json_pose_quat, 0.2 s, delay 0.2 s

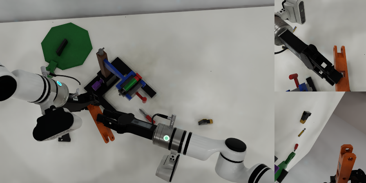R 314 62 181, 42 90 -12, -48 34 81, 31. L 347 94 189, 13 -45 -88, -17 87 -46, 23. Camera 111 -3 1038, 29 -3 -96, -9 -100 0
{"right": {"position": [0.314, 0.062, 0.181], "rotation": [0.334, -0.066, 0.746, 0.572], "gripper": 0.031}, "left": {"position": [0.347, 0.094, 0.189], "rotation": [0.044, -0.100, 0.966, -0.236], "gripper": 0.023}}

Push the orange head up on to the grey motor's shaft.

{"right": {"position": [0.319, 0.073, 0.179], "rotation": [0.335, -0.068, 0.746, 0.571], "gripper": 0.027}, "left": {"gripper": 0.000}}
